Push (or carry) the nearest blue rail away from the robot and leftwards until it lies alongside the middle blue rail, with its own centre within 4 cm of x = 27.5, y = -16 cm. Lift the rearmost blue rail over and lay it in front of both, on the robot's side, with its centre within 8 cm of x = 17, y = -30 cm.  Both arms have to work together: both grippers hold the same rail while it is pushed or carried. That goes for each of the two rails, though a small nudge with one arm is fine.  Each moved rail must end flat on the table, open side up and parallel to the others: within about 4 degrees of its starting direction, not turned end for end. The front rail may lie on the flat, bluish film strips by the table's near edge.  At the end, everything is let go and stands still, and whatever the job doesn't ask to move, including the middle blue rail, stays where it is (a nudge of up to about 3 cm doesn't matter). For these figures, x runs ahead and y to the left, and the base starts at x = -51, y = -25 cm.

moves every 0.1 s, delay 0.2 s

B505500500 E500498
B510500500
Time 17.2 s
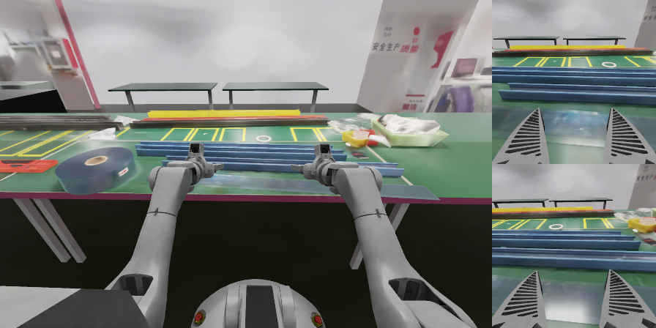C530 R566614444499544590600501500119e558593287 L459613447502543590600500498119e444593289 E500530

B515500499
B519500499
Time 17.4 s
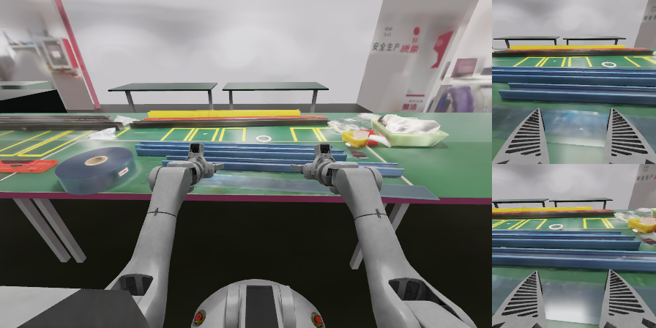C530 R566614444499544590600501500119e558593287 L459613447502543590600500498119e444593289 E500530

B521500499
B522501499
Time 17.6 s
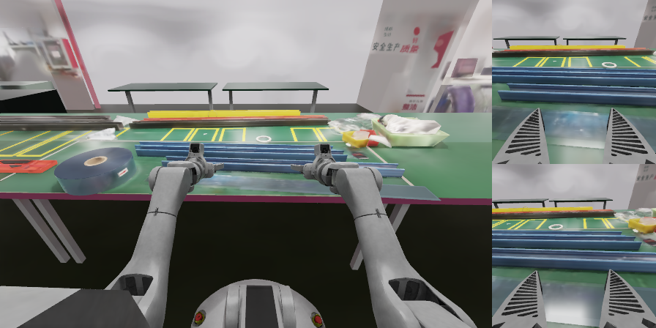C530 R566614444499544590600501500119e558593287 L459613447502543590600500498119e444593289 E500530

B522501499
B522501499
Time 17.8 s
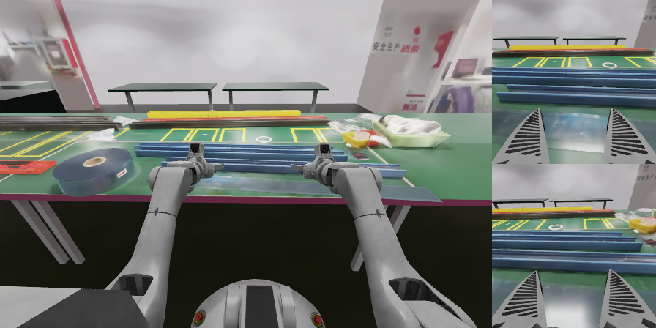C530 R566614444499544590600501500119e558593287 L459613447502543590600500498119e444593289 E500530

B522501499
B522501499
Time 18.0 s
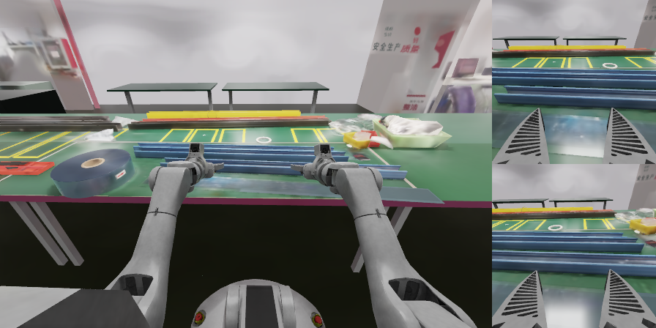C530 R566614444499544590600501500119e558593287 L459613447502543590600500498119e444593289 E500530

B522501499
B522501499
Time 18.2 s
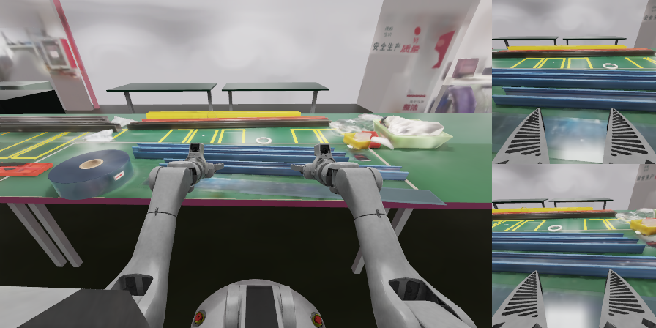C530 R566614444499544590600501500119e558593287 L459613447502543590600500498119e444593289 E500530

B522501499
B522501499
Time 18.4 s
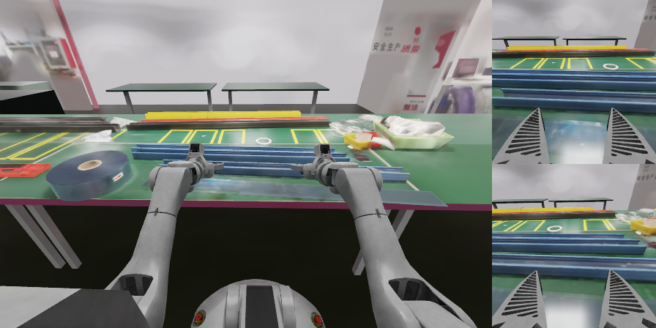C530 R566614444499544590600501500119e558593287 L459613447502543590600500498119e444593289 E500530

B522501499
B522501499
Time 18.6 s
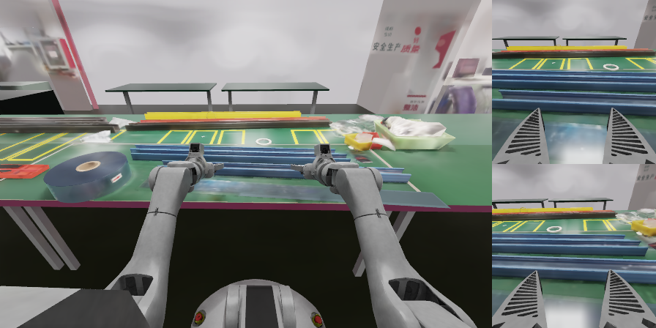C530 R566614444499544590600501500119e558593287 L459613447502543590600500498119e444593289 E500530

B522501499
B522501499
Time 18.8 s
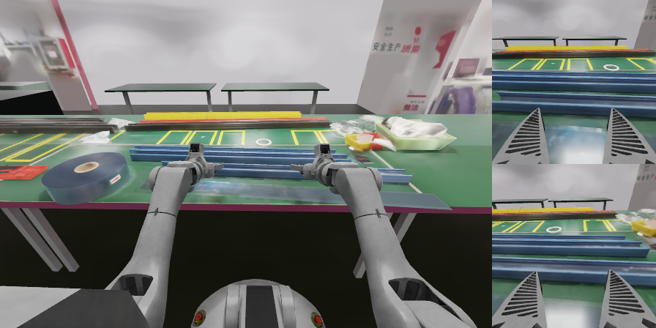C530 R566614444499544590600501500119e558593287 L459613447502543590600500498119e444593289 E500530

B522502499
B522502499
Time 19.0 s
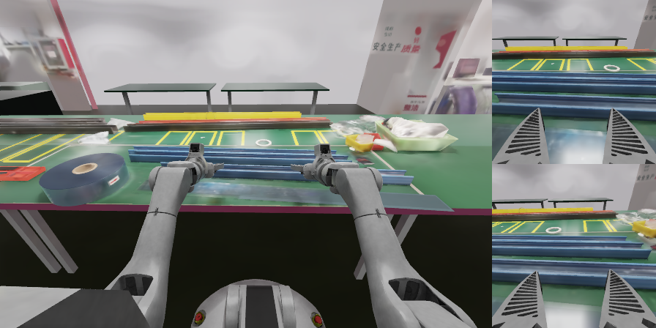C530 R566614444499544590600501500119e558593287 L459613447502543590600500498119e444593289 E500530

B522502499
B522502499
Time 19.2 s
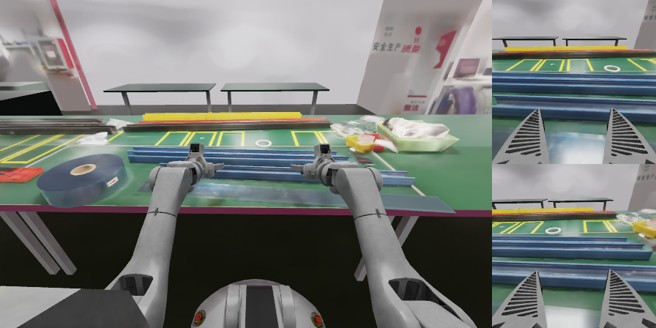C530 R566614444499544590600501500119e558593287 L459613447502543590600500498119e444593289 E500530

B522502499
B522502498
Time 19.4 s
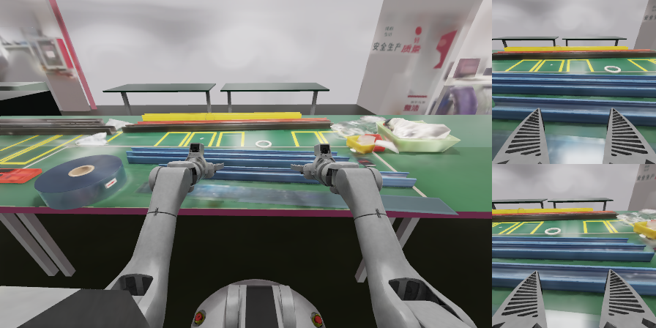C530 R566614444499544590600501500119e558593287 L459613447502543590600500498119e444593289 E500530

B522502498
B522502499
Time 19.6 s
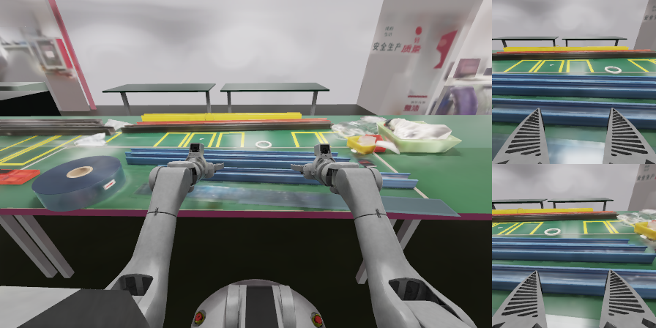C530 R566614444499544590600501500119e558593287 L459613447502543590600500498119e444593289 E500530

B522502499
B522502499
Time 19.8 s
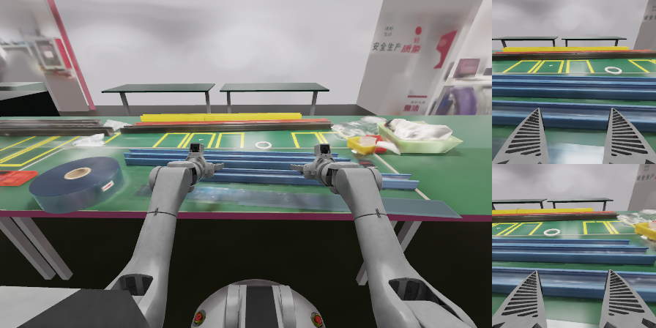C530 R566614444499544590600501500119e558593287 L459613447502543590600500498119e444593289 E500530

B522502499
B522502499
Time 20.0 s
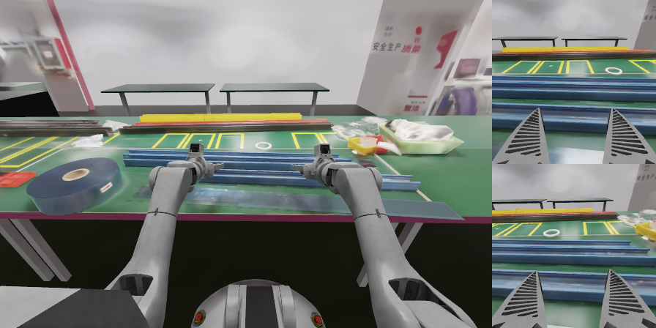C530 R566614444499544590600501500119e558593287 L459613447502543590600500498119e444593289 E500530

B522502499
B522502499
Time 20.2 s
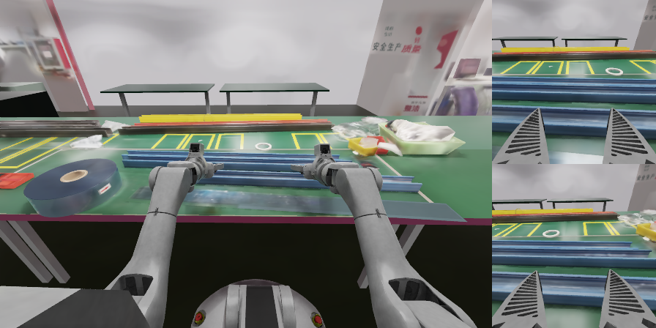C530 R566614444499544590600501500119e558593287 L459613447502543590600500498119e444593289 E500530

B522502498
B522502498
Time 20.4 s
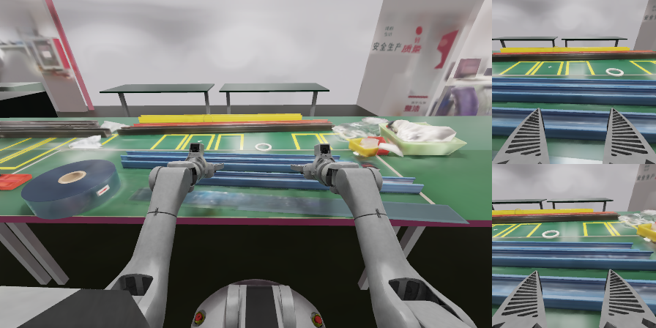C530 R566614444499544590600501500119e558593287 L459613447502543590600500498119e444593289 E500530

B522502499
B522502499
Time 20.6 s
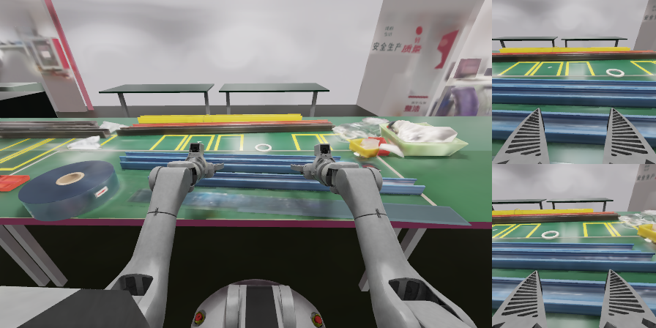C530 R566614444499544590600501500119e558593287 L459613447502543590600500498119e444593289 E500530

B522502499
B522502499
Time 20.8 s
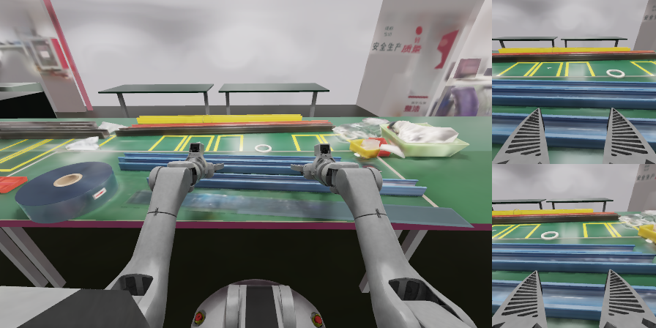C530 R566614444499544590600501500119e558593287 L459613447502543590600500498119e444593289 E500530

B522502499
B522502499
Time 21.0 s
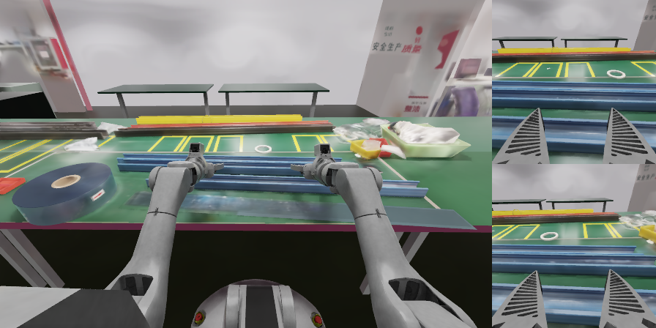C530 R566614444499544590600501500119e558593287 L459613447502543590600500498119e444593289 E500530

B522502498
B522502498
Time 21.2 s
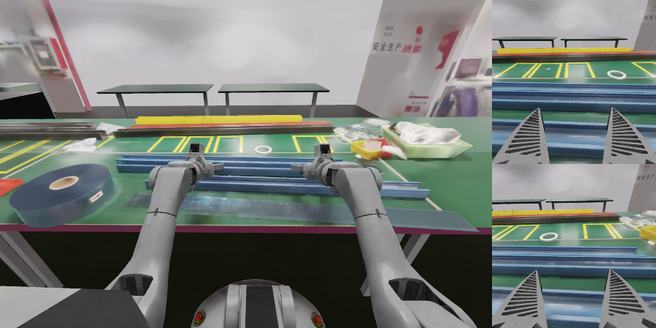C530 R566614444499544590600501500119e558593287 L459613447502543590600500498119e444593289 E500530

B522502499
B522502499
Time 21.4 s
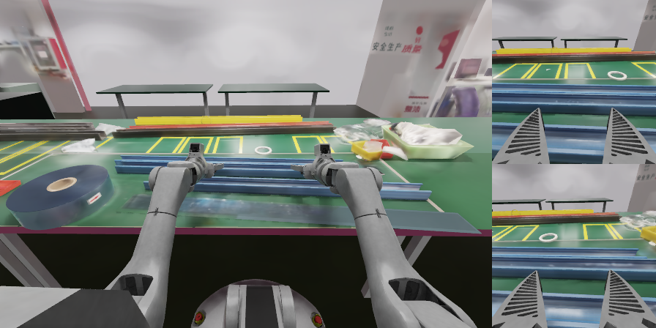C530 R566614444499544590600501500119e558593287 L459613447502543590600500498119e444593289 E500530

B522502499
B522502499
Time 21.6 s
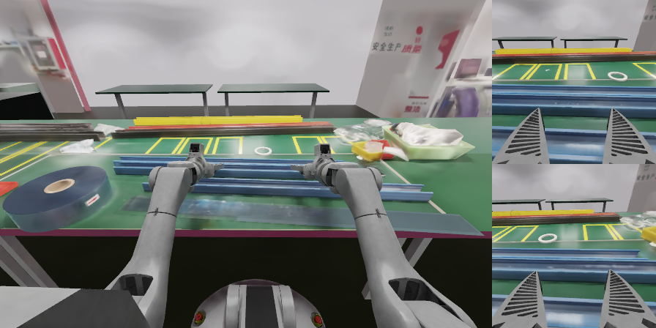C530 R566614444499544590600501500119e558593287 L459613447502543590600500498119e444593289 E500530

B522502499
B522502499
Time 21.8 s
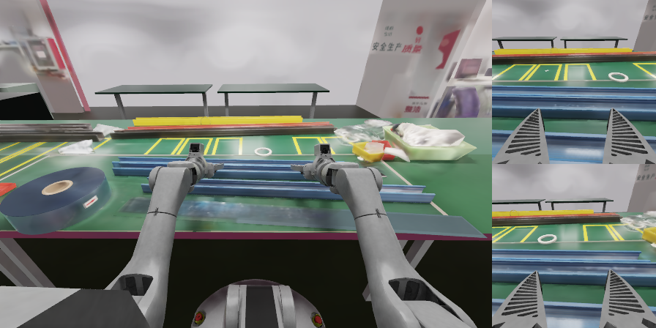C530 R566614444499544590600501500119e558593287 L459613447502543590600500498119e444593289 E500530

B522502499
B522502498
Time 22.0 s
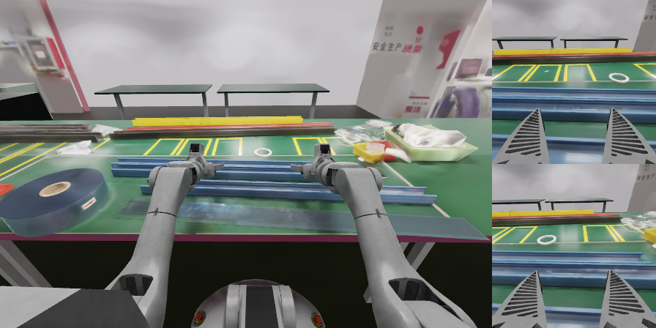C530 R566614444499544590600501500119e558593287 L459613447502543590600500498119e444593289 E500530

B522502498
B522502499
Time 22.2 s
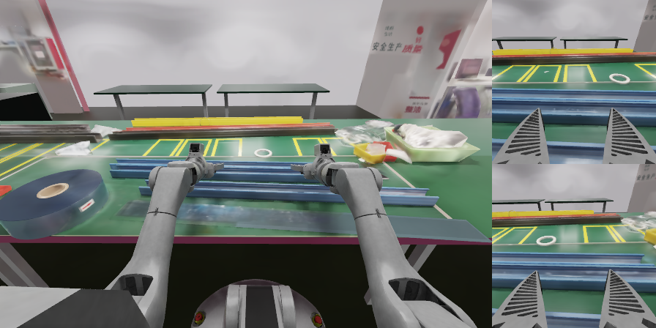C530 R566614444499544590600501500119e558593287 L459613447502543590600500498119e444593289 E500530

B522502499
B522502499
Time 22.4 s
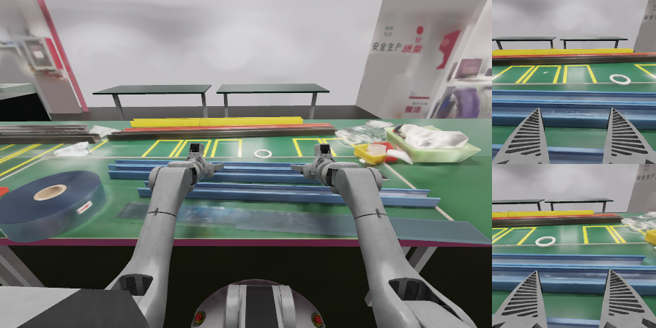C530 R566614444499544590600501500119e558593287 L459613447502543590600500498119e444593289 E500530

B522502499
B522502499
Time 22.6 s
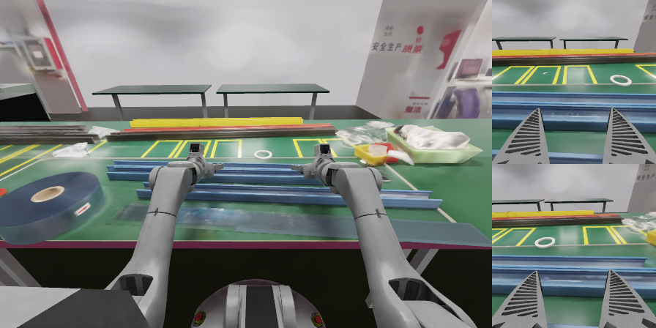C530 R566614444499544590600501500119e558593287 L459613447502543590600500498119e444593289 E500530

B522502499
B522502499
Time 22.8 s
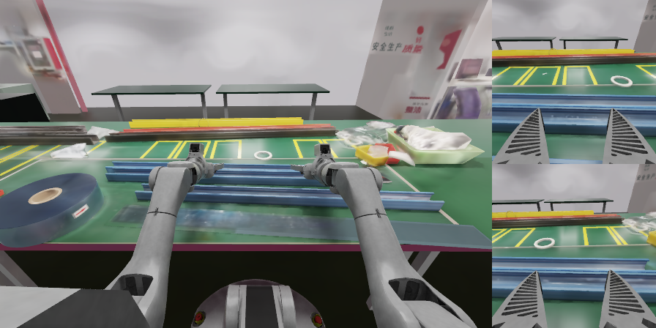C530 R566614444499544590600501500119e558593287 L459613447502543590600500498119e444593289 E500530

B522502498
B522502498
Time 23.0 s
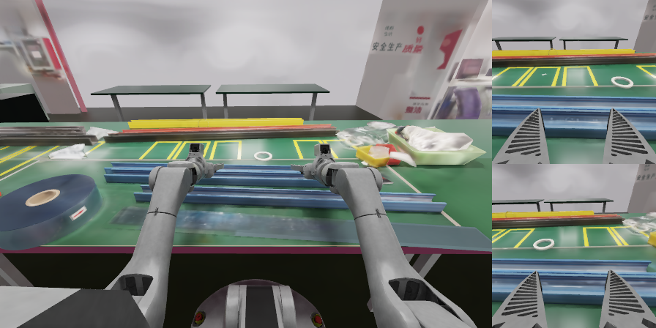C530 R566614444499544590600501500119e558593287 L459613447502543590600500498119e444593289 E500530

B522502499
B522502499
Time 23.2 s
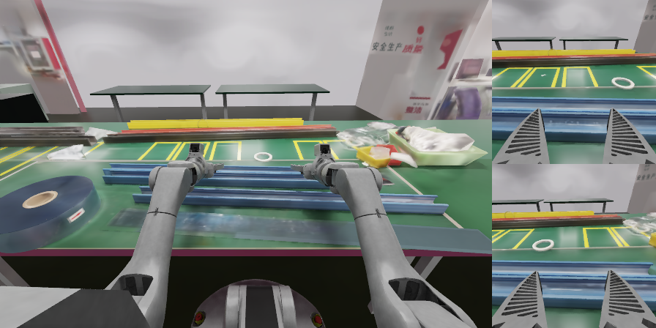C530 R566614444499544590600501500119e558593287 L459613447502543590600500498119e444593289 E500530

B522502499
B522502499
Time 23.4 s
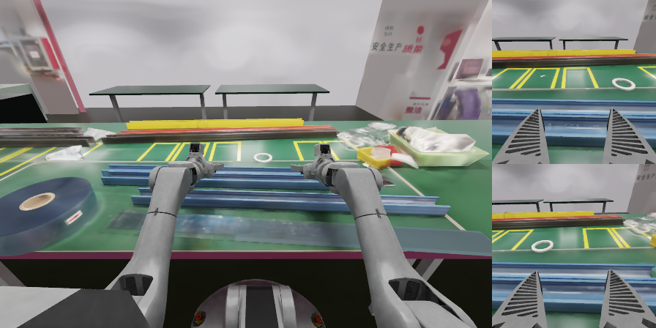C530 R566614444499544590600501500119e558593287 L459613447502543590600500498119e444593289 E500530

B522502499
B522502499
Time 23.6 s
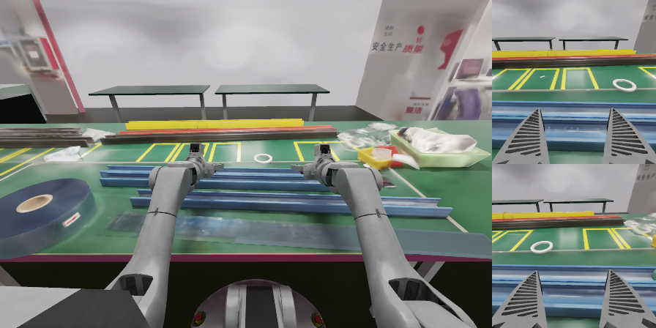C530 R566614444499544590600501500119e558593287 L459613447502543590600500498119e444593289 E500530

B522502498
B522502499
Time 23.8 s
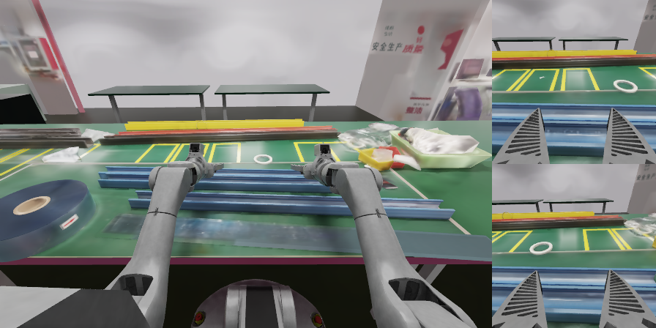C530 R566614444499544590600501500119e558593287 L459613447502543590600500498119e444593289 E500530

B522502499
B522502499
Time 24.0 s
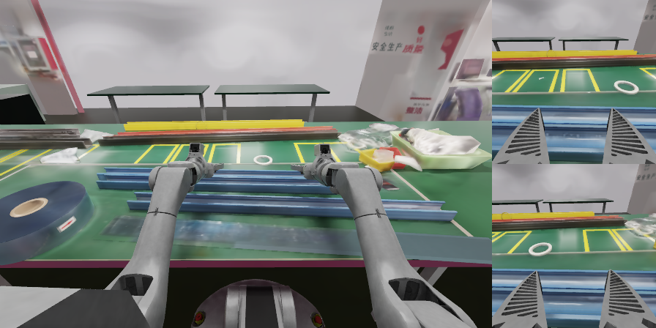C530 R566614444499544590600501500119e558593287 L459613447502543590600500498119e444593289 E500530

B521502499
B521502499
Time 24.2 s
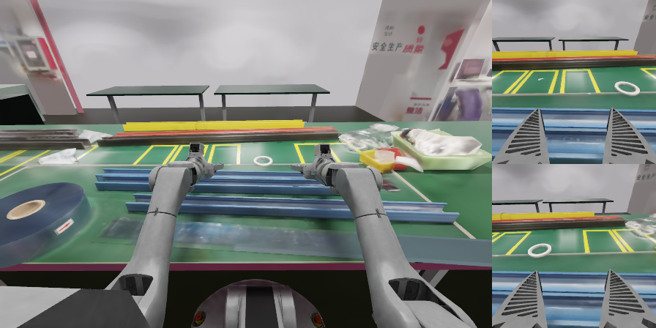C530 R566614444499544590600501500119e558593287 L459613447502543590600500498119e444593289 E500530

B521502498
B522502498
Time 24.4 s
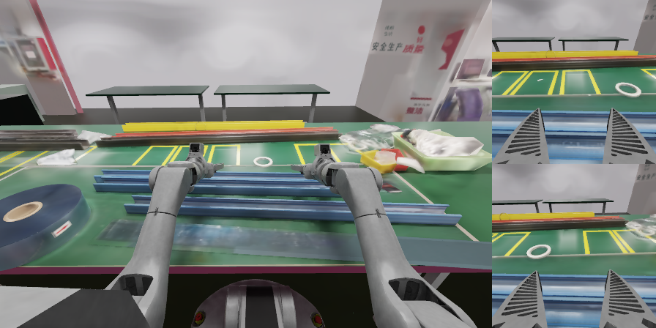C530 R566614444499544590600501500119e558593287 L459613447502543590600500498119e444593289 E500530

B522502499
B522502499
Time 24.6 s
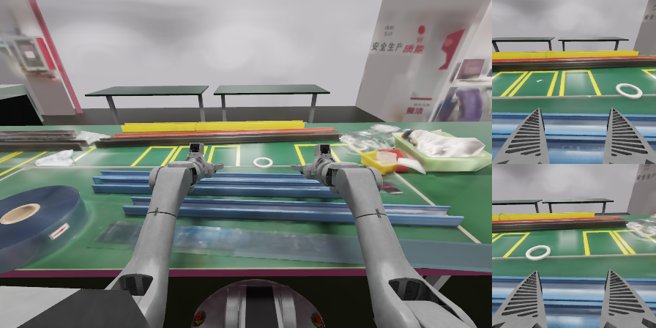C530 R566614444499544590600501500119e558593287 L459613447502543590600500498119e444593289 E500530

B522502499
B522502499
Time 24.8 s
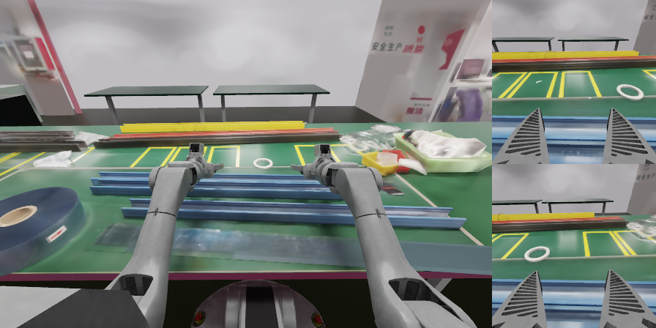C530 R566614444499544590600501500119e558593287 L459613447502543590600500498119e444593289 E500530

B522501499
B522501499
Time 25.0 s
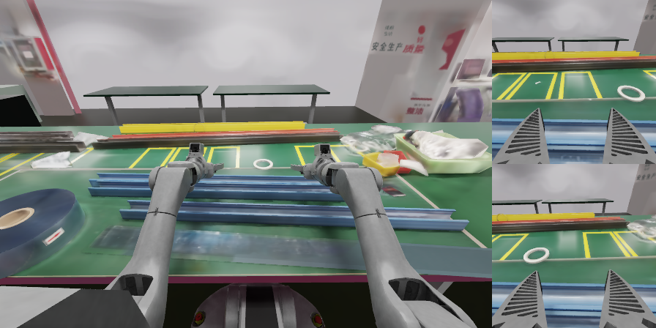C530 R566614444499544590600501500119e558593287 L459613447502543590600500498119e444593289 E500530

B522501499
B522501498
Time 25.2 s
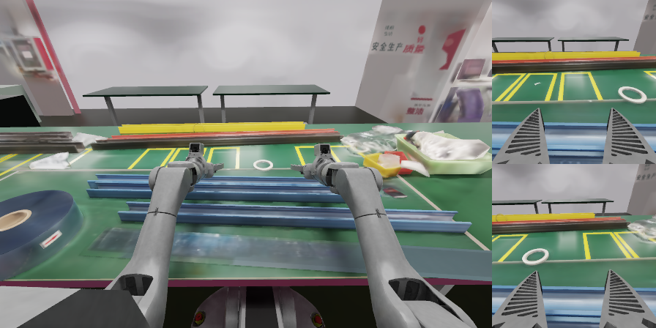C530 R566614444499544590600501500119e558593287 L459613447502543590600500498119e444593289 E500530

B522501498
B522501499
